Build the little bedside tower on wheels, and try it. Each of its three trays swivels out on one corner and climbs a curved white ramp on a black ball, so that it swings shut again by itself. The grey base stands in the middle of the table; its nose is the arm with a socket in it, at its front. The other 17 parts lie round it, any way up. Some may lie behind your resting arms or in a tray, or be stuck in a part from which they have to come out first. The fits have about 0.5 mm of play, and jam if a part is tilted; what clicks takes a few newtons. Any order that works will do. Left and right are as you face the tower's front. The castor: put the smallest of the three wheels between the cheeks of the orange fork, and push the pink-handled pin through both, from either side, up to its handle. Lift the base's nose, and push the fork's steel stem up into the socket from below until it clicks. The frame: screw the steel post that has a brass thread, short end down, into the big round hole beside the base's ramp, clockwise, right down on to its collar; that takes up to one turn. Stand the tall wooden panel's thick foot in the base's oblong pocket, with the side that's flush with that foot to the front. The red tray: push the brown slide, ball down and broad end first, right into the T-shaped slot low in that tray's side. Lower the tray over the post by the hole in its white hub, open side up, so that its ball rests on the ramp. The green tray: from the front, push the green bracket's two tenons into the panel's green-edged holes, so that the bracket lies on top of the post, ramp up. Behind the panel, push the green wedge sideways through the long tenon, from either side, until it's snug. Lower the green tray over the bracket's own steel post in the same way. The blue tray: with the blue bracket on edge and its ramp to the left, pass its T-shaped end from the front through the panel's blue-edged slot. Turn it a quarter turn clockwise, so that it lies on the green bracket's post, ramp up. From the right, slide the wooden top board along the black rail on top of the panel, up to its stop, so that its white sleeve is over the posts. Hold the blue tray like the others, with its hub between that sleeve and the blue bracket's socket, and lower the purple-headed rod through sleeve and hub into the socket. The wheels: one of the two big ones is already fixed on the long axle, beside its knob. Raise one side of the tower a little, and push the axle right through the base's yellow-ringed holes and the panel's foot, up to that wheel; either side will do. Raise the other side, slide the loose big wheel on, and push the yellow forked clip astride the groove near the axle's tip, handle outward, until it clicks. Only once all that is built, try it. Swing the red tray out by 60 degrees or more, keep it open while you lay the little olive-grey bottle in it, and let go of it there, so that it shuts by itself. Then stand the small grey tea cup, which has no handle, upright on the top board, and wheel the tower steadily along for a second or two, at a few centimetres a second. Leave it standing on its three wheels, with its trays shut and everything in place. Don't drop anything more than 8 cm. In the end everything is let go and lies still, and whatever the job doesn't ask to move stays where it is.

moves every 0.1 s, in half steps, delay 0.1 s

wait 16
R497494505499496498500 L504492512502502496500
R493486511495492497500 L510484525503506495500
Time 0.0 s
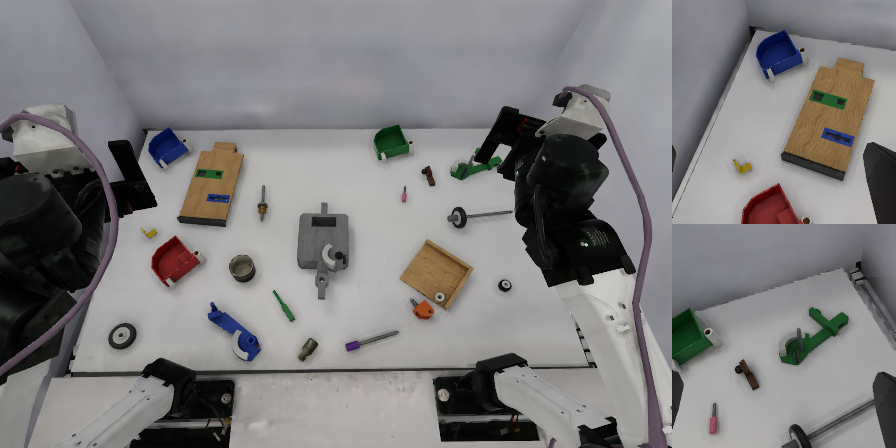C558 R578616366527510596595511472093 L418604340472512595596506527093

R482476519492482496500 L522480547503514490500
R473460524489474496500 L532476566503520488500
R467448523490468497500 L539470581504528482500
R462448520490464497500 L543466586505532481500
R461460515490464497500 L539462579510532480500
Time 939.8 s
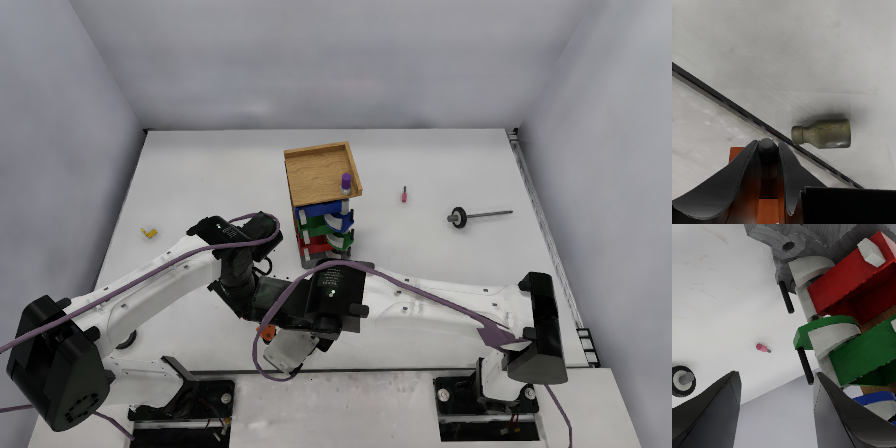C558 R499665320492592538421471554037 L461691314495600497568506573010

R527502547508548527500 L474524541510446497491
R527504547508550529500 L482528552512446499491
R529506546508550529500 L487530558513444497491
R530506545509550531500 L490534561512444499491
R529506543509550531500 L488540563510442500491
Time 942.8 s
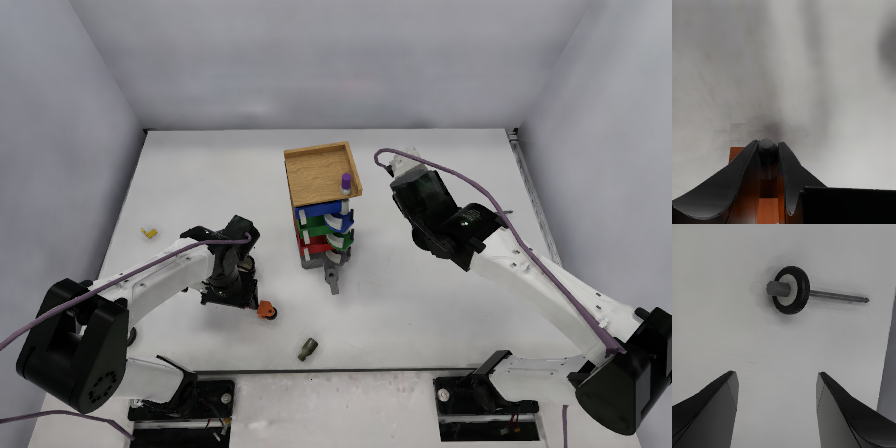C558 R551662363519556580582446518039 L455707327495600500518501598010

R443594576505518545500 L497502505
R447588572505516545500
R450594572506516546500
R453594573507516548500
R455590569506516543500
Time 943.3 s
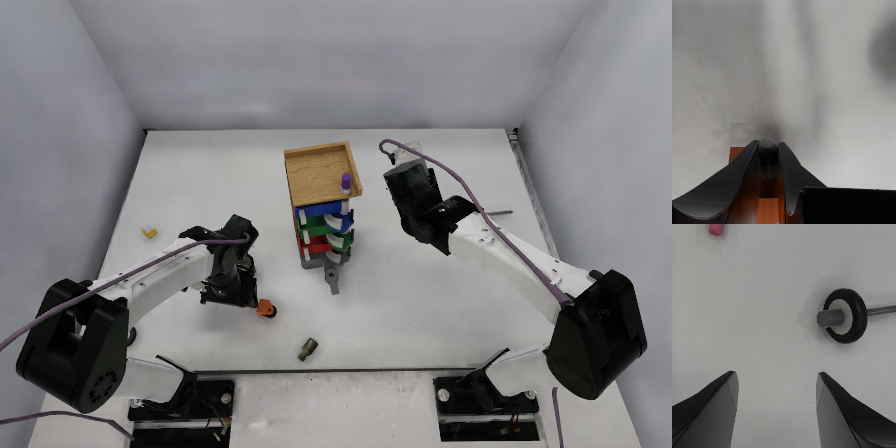C558 R549673373520558579592462504039 L454707327496600501517500599010

R459596568506516543500
R461598569506518546500
R464592561508516545500
R469592560508514542500
R469586555507510538500
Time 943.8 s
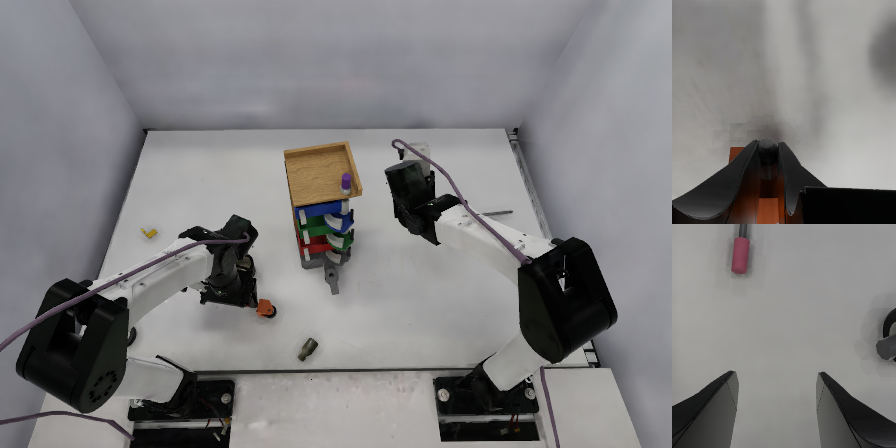C558 R549686383521559578597480489039 L454707327495600501516500599010

R470580552507508535500
R472574545505506532500
R471566538505502526500
R472558535503500520500
R471554531502496516500
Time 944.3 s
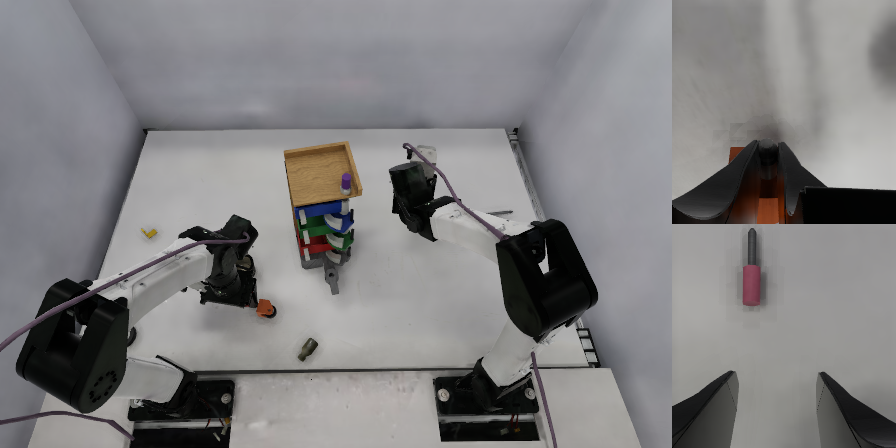C558 R549694391520558579598493481039 L454707327495600501516500599010

R473552527500496513500
R474546528500496513500
R474542528500496513500
R474540531501494512500
R471534531503494513500
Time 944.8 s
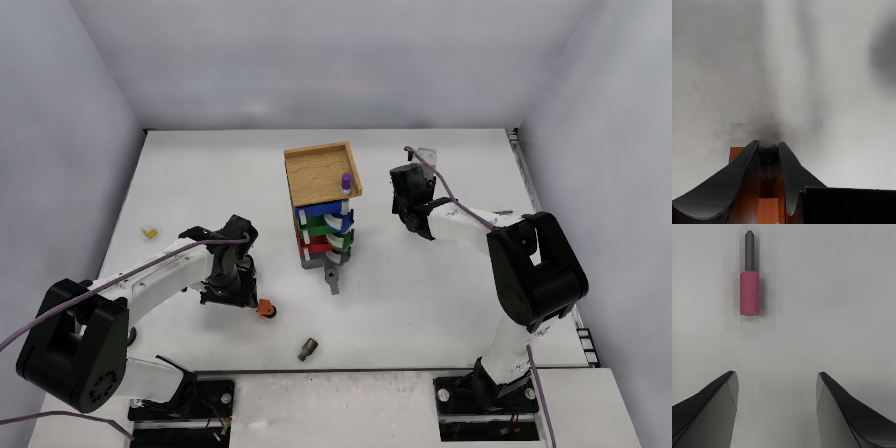C558 R550699392520559578598494480039 L454707327495600501516500599010

R468526530504494512500
R465522527504494512500
R466518524504494512500
R466518524504494512500
R467520523503494510500
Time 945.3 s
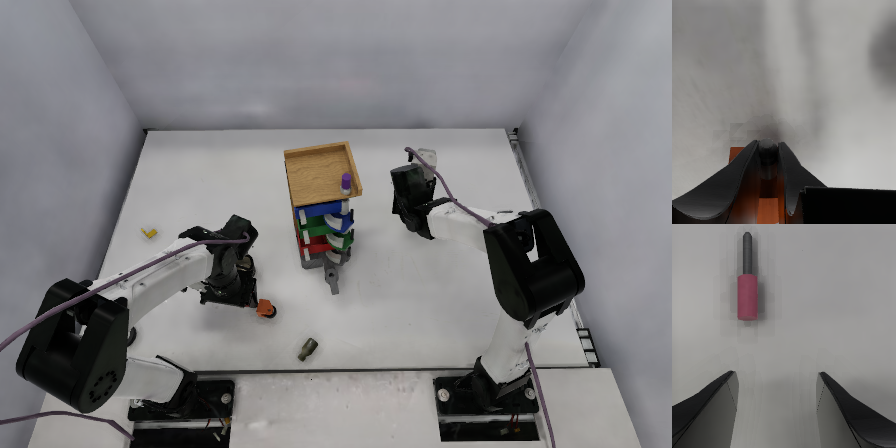C558 R550700393520559578598494479039 L454707327495600501516500599010

R467520523503494510500
R467520523503494510500
R467520523503494510500
R468522520503494510500
R471520518503494510500
R473514514503496510500
R474514513502496509500
R476514511502496509500
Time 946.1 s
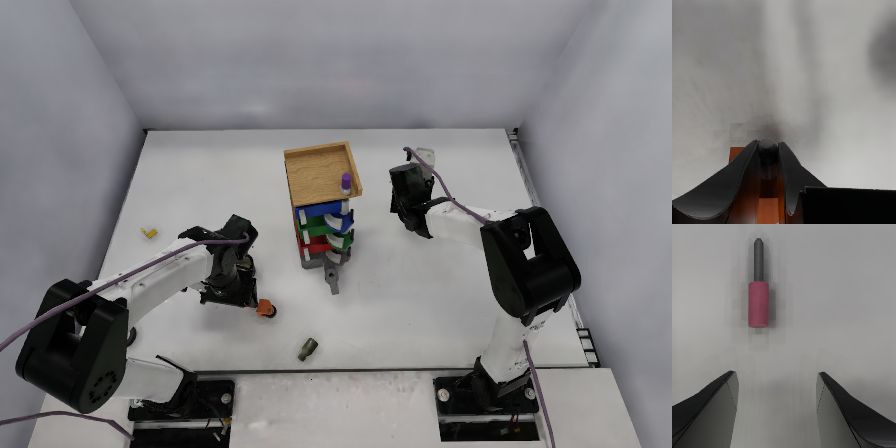C558 R549701395519559578598496480039 L454707327496600501516500599010

R476514511502496509500
R476514511502496509500
R476514511501496507500
R477514510501496507500
R477514510501496507500
R477516510501496507500
R477516510501496507500
R477516510501496507500
R477516510501496507500
R477516510501496507500 L500508500
R480514510501496507500 L501514502
R485508507502498506500 L501518502
R489498506 L502518503
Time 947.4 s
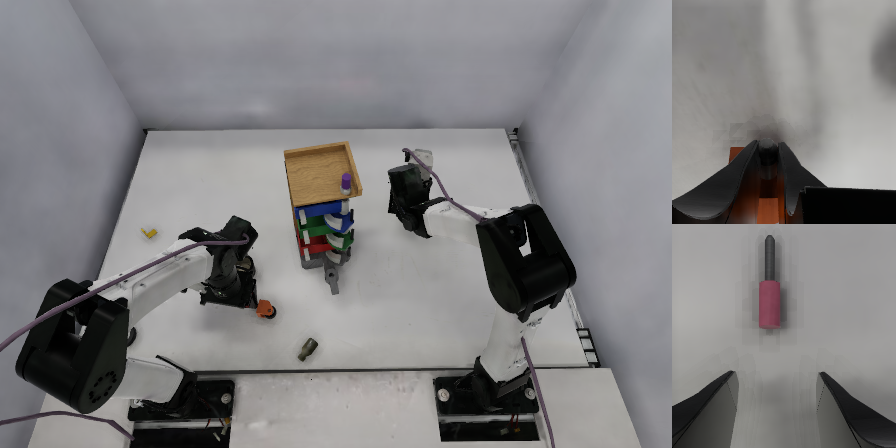C558 R548703396517560578598498481039 L454708327496600501516500599010

R494494505 L502520503
R495496504 L501520502
R497496502 L501520502
R497496502 L501516502
R497498502 L501514502
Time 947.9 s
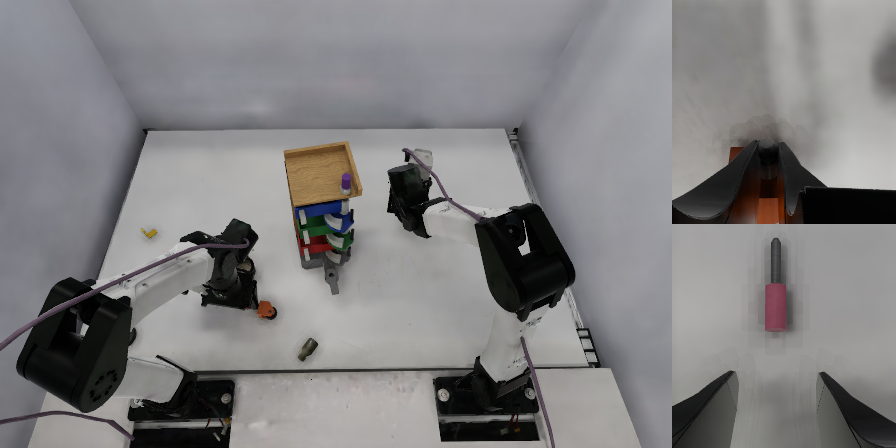C558 R547703396516560579598499481039 L454710327496600502516499599010

R496498501 L500510500
R496498501 L499510498
R496498501 L499510498
L499510498
L500510497
L500508497
L500508497
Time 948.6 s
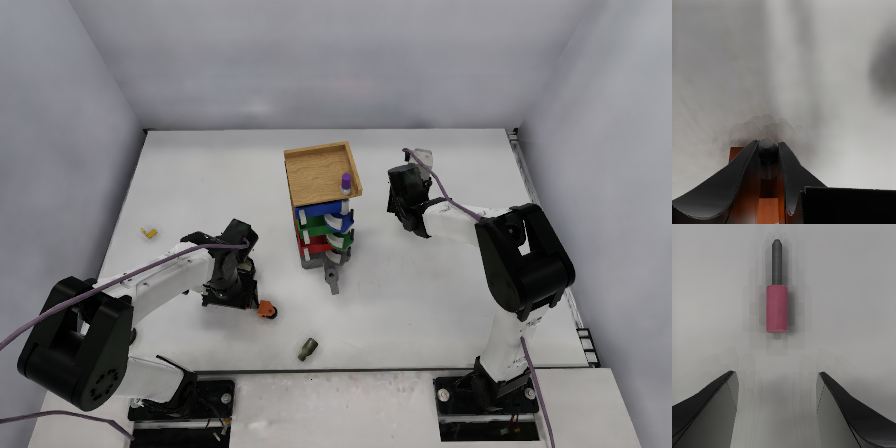C558 R547703396516559579598500481039 L454710328496600502516498599010

L500508497
L500508497
L500508497
L500508497
L500504500
L500500500500500500491
L500496503502500499518
L501496502502500499518
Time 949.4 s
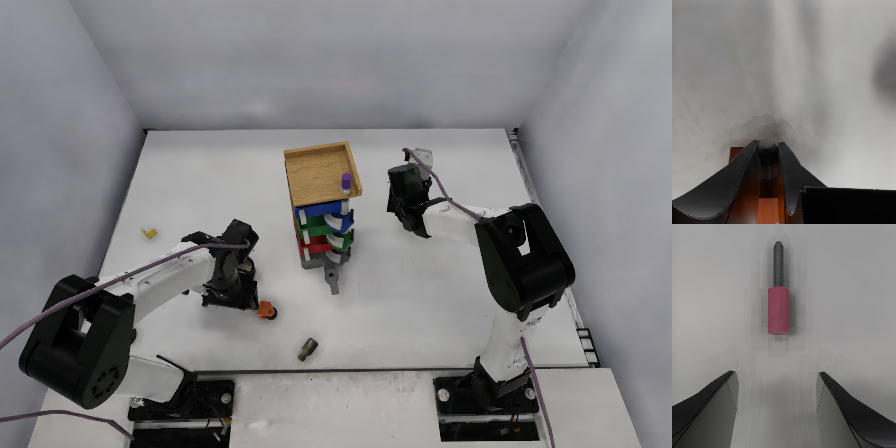C558 R547703396516559579598500481039 L454711328496600502516499599010

L501496502502500499516
hold
hold
hold
hold
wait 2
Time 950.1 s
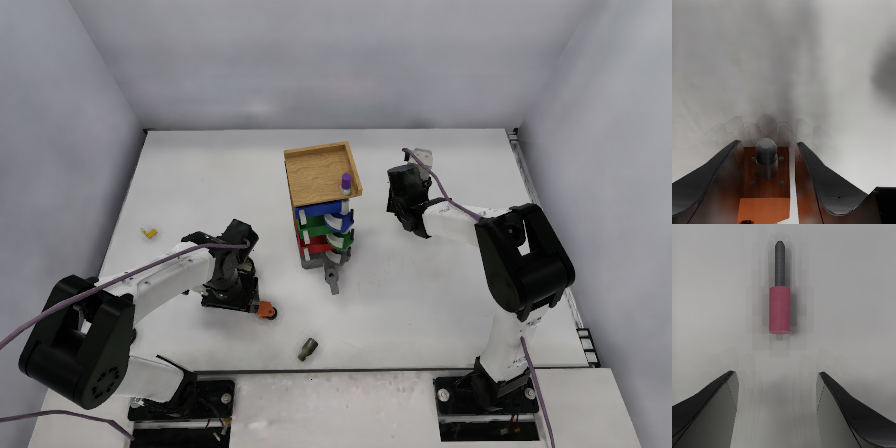C558 R547703396515559579598500481039 L454711328496600502516499599026

hold
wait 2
L507474505502502499500
L513446507506504498500
L515416506506504498500
L512398503503504498500
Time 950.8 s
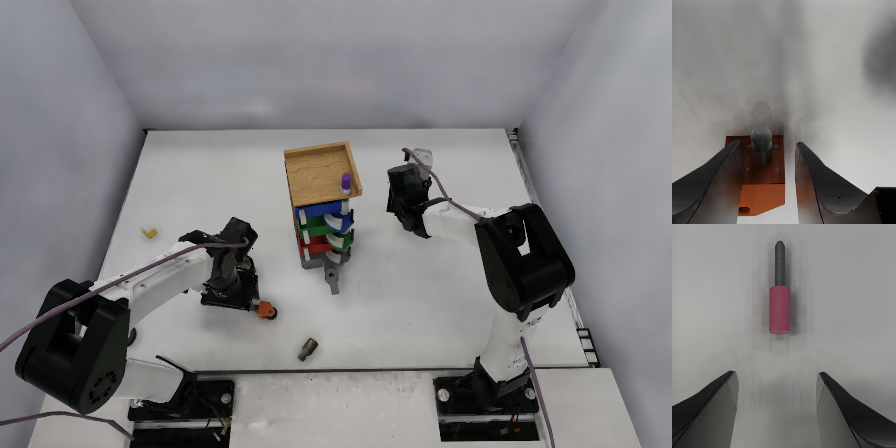C558 R547703396515559579598500481039 L455707329497600504516496599026

L507426492
L499462483492502503500
L494496477489502506500
L494506479491500505500
L496510485492500503500
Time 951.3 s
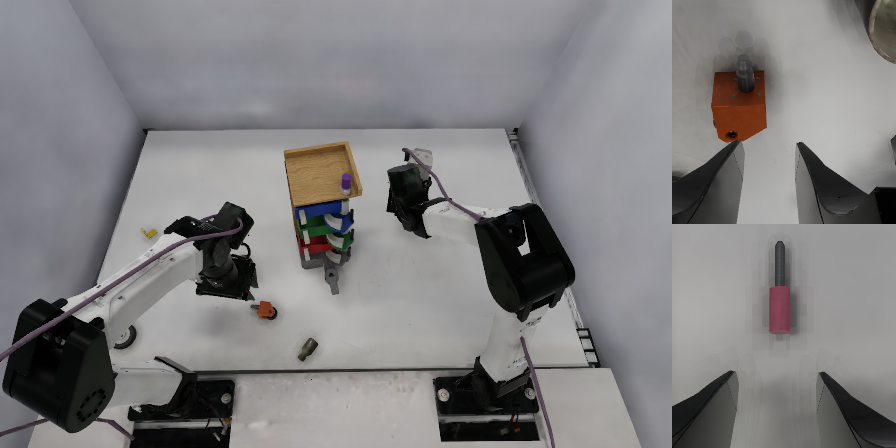C558 R547703396515559579598500481039 L455697330498600507516493598026

L494516487491500505500
L493518485491500505500
L496518485491500505500
L494516487492500503500
L496514488492500503500
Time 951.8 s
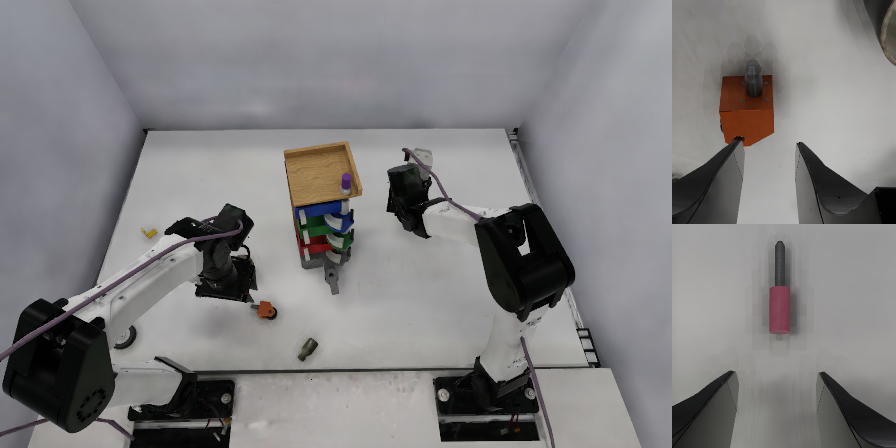C558 R547703396515559579598500481039 L455698329498600506516494599026

L497512490492502503500
L498510491492502503500
L498510491492502503500
L498510491492502503500
L498510491492500503500
L498510491494500502500
L499508493
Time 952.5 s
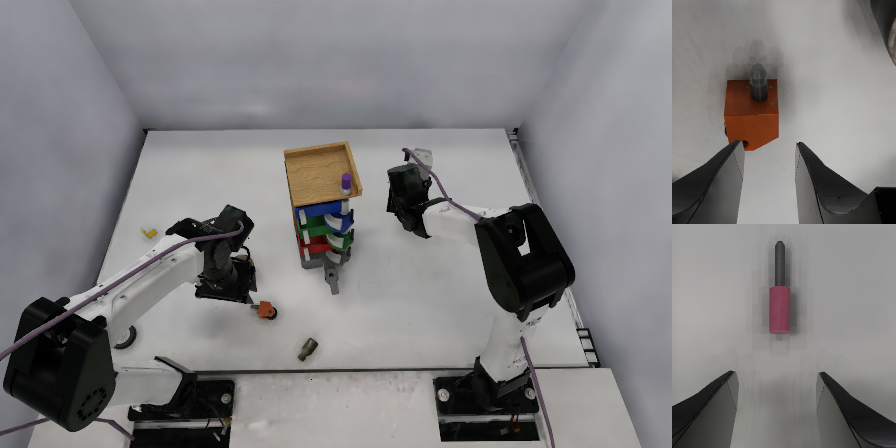C558 R547703396515559579598500481039 L455698328497600505516496599026

L499504496
L498504494
L499506493
L499506493
L498504494
L498506494
L499506493
L499504493
L499506493
R504514512 L499506493
R507526525499498498500 L499506493
R507526525 L499504493
R505524532 L499504493
R508508539 L498504494
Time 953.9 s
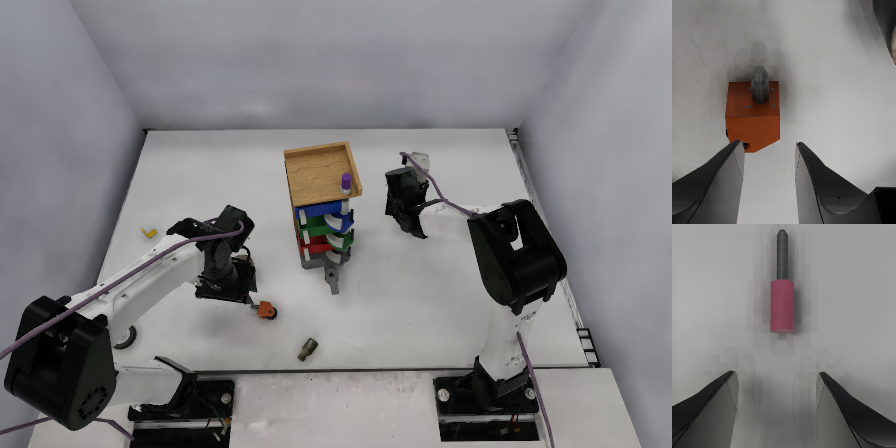C558 R547708397516561577598498481039 L455699328497600504516496599026

R506498543506498501500 L499504496
R508498542506498501500 L499504496
R507500535 L499504496
R508502532 L499504496
R506500531 L499504496
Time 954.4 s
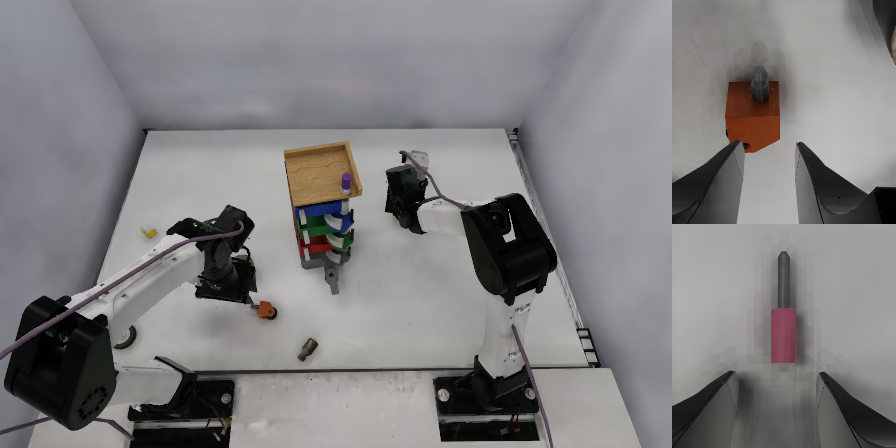C558 R547710401515561578598499481039 L455699328497600504516496599026

R507502528 L499504496
R507504525 L499504496
R508504519 L499504496
R510504515 L500502497
R509502511
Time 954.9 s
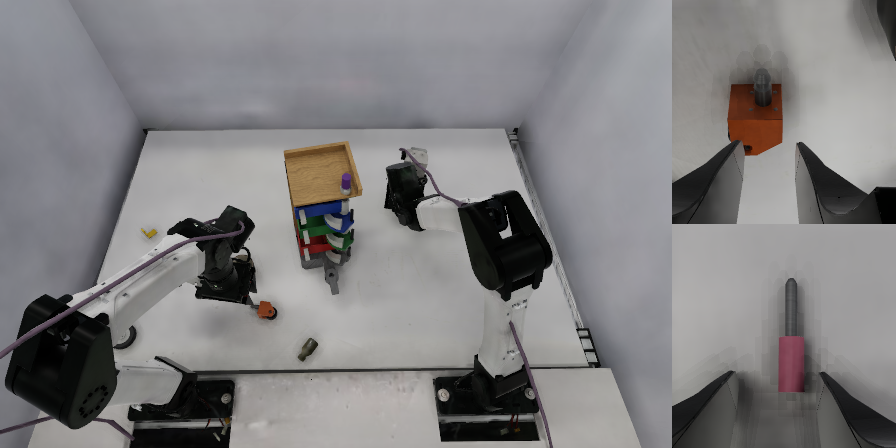C558 R547711404515560579598500481039 L455699328497600503516497599026

R507500509
R507500509
R507500509
R507500509
R507500509
R508500507
R505500503
hold
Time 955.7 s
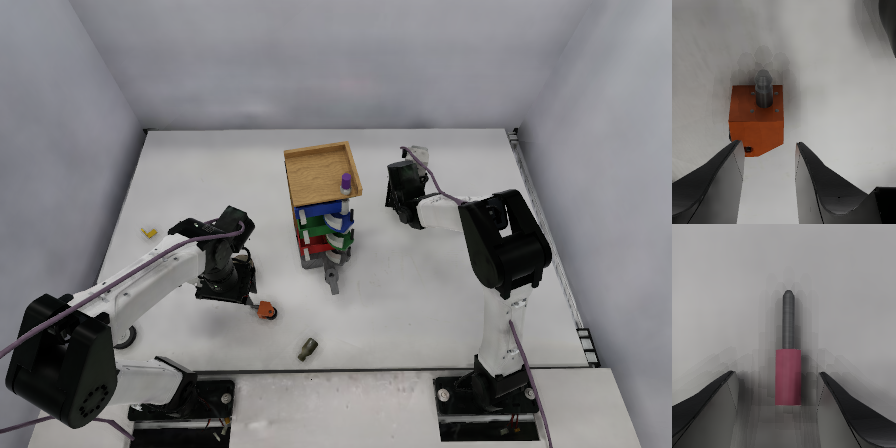C558 R548710406515559579598500482039 L455699328497600503516497599026

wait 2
R509522485496498498500
R519542472490498497500
R517540474492500496500
R516538475493500498500
R510522484494500499481
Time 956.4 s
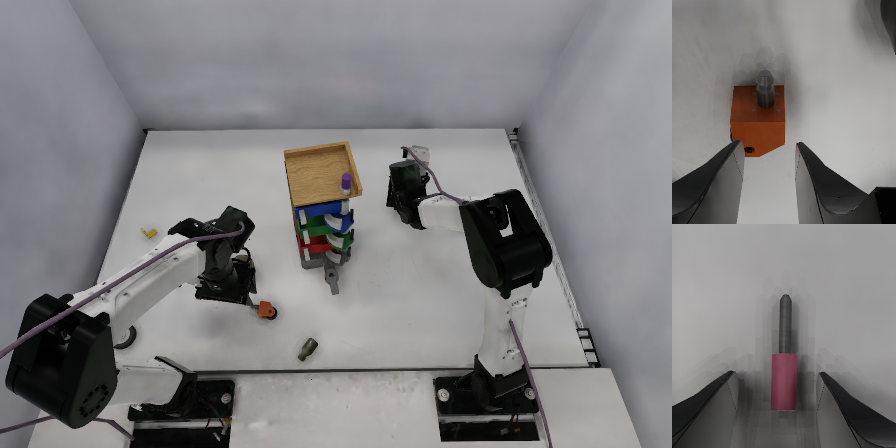C558 R548711406514559580599500483039 L454699328496600503515498599026

R505506496497502500481
R503506495497502500467
R501506494497500500479
R499508493497500500489
R498508494497500500490
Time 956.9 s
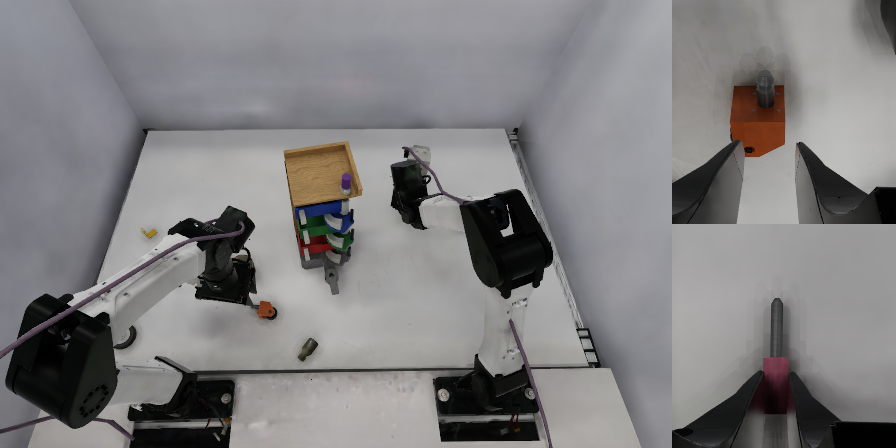C558 R549711406514559580598500483011 L454699328496600503515498599026

R498506494498500501490
R499506493498500501490
R498482491
R499458488
R493440485
R488424484501502502490
R484408490
R488400497508504504490
R489420496507504502490
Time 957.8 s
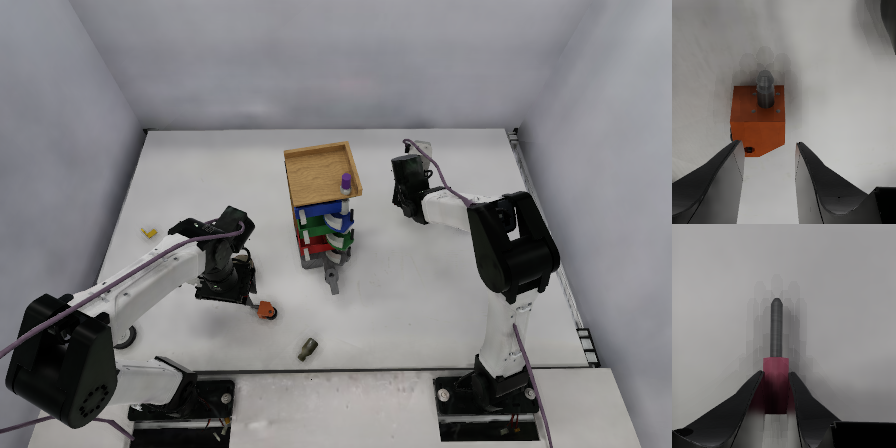C558 R549705405515561578599498483011 L454699328496600503515498599026

R492444493505504503490
R499468493
R502482496501504502490
R504482502
R502480503505504503490
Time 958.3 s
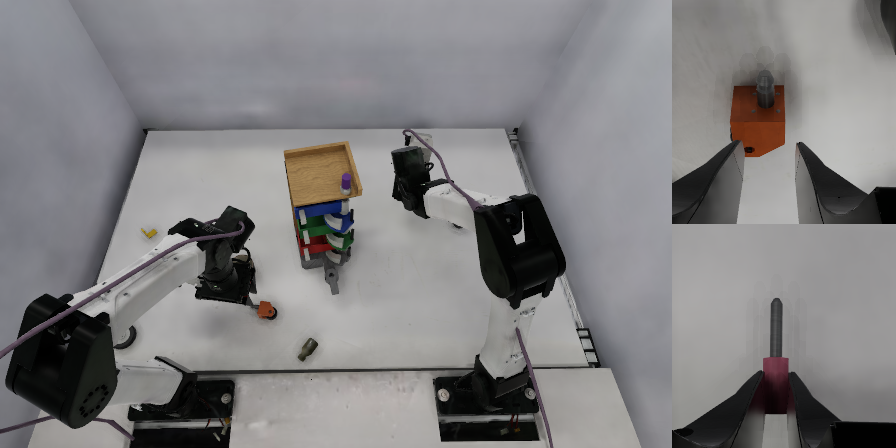C558 R548700405514561578599498483011 L454699328496600503515498599026

R498480504505502503490
R497480502505502503490
R497482502505502503490
R497482502505502503490
R497480502505502503490
R497480502505502503490
R497482502505502503490
R497482502505502503490
R497482502505502503490
R497482502505502503490
R497482502505502503490
R497482502505502503490
R496478495503498500490 L493484511500508487540
R493476488500494500490 L486470524500516474540
R489468470495486497490 L475458533506524465540
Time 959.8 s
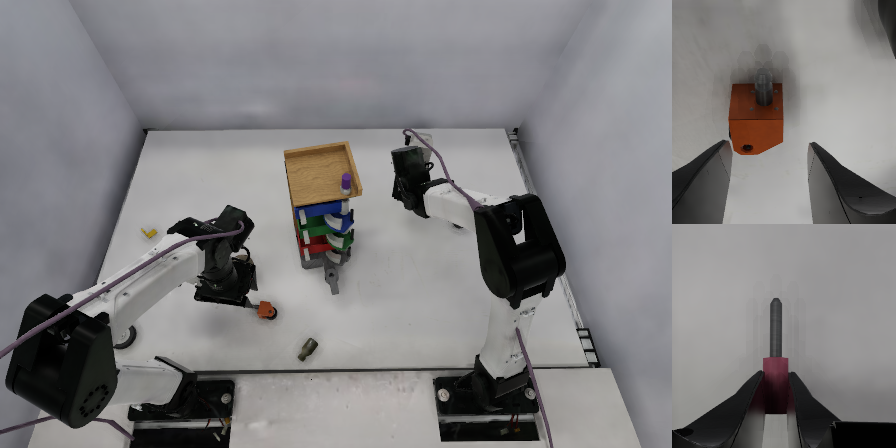C558 R548700405514561578599498483011 L454698329499600503516497599052

R487464454489478493490 L471452531510530461528
R485464430483468488490 L474458513513538459523
R481470411476460483490 L478458502517540456510
R479484392470452481490 L481468479517542454500
R483496381464450477490 L483476462516542452500
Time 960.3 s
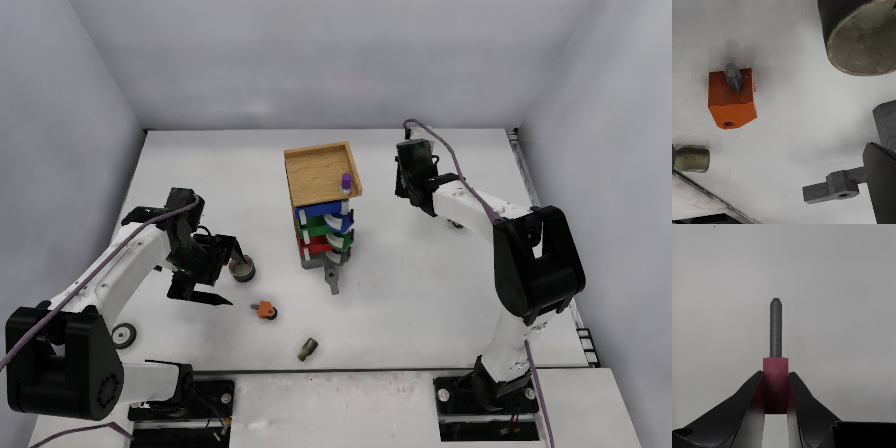C558 R546689399506563578600496495011 L447692334521598505523490597092

R490516403470460481490 L495486461513536462500
R496520401470460481490 L502498448513534462500
R497520396470458481490 L507500441516532459500
R497522406472464484490 L506500449514524466500
R493510401473462485490 L508496465511518476500
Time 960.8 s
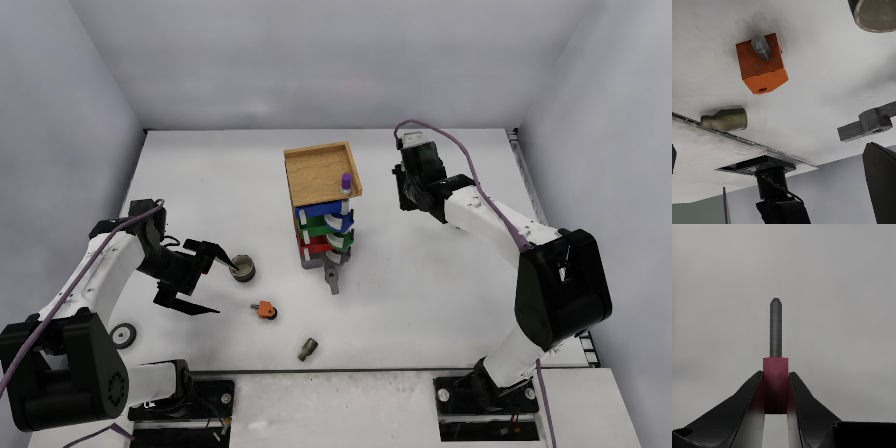C558 R544685385496572570598489517011 L443691329543590506533478592092

R495508397473460485490 L515496480510514484500
R498518404473464485490 L512498486507510489500
R502518396473460485490 L507500487505506491500
R501518392473458485490 L506502488504504492500
R503522401474462487490 L506502488502502493500
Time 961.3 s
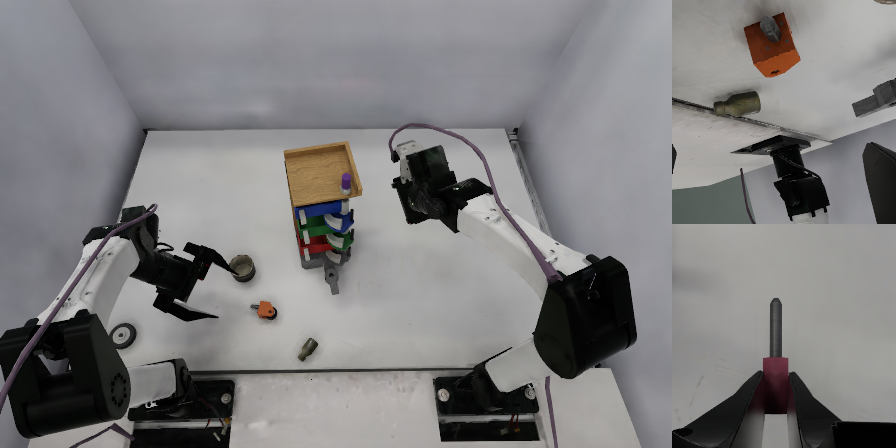C558 R543681372487577562592487536011 L444690327548587506538473588092

R503520394474460487490 L506502488502502493500
R504518389473458488490 L506502488502502493500
R507524395473462488490 L506502488502502493500
R507522390473458488490 L506502488501502494500
R506524385473454488490 L506502488501502494500
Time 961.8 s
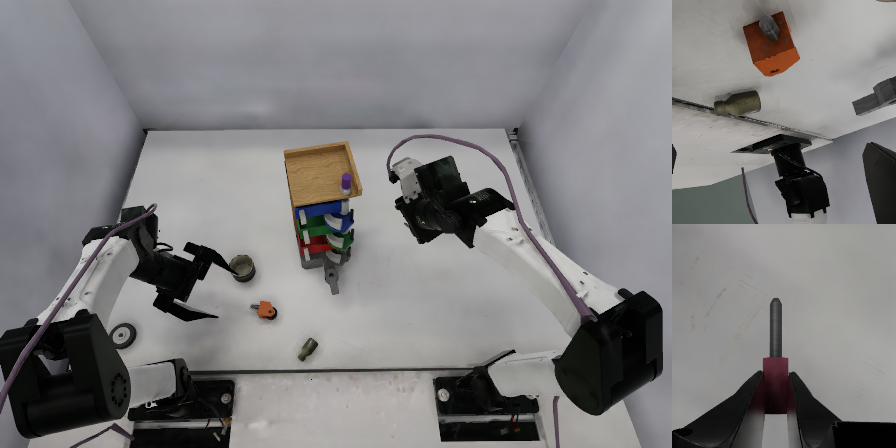C558 R544678358479582553583487554011 L444690327549587507538472588092

R507528395473460488490 L506502488501500494500
R502526402476454486490 L506502488501500494500
R496524411478450482490 L506502488501500494500
R491526423481448479490 L506502488501500494500
R488524436484448477490 L506502488501500494500
